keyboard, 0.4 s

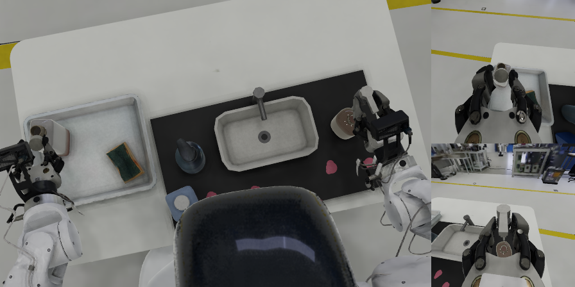R 312 1098 265, -35 10 93, 94 -2 35, 31. L -380 1122 168, -30 44 85, 94 0 33, 30. Camera 1348, 0 99 15, 100 0 0

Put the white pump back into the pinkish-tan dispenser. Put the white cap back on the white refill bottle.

R> d6 s14 i2 e1 j1 x31 L> x30
